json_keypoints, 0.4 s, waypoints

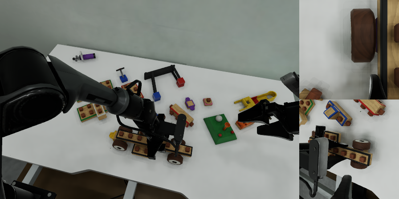R 288 -234 225, 13 63 -77, 9 -78 -62, 86. L 253 -21 55, -1 -33 -94, -100 4 0, 31. Camera 21 -22 643, 56 12 -82, 21 -98 0
{"right": {"points": [272.9, -309.3, 317.1, 283.6, -192.7, 258.1, 293.3, -275.1, 192.1]}, "left": {"points": [253.8, 19.3, 168.1, 226.9, -19.6, 54.8, 278.2, -21.9, 55.1]}}

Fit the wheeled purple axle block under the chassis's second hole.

{"right": {"points": [272.9, -309.3, 317.0, 283.7, -192.5, 258.1, 293.4, -275.2, 192.0]}, "left": {"points": [253.3, 19.4, 165.7, 241.6, -19.9, 52.5, 262.1, -20.8, 52.6]}}
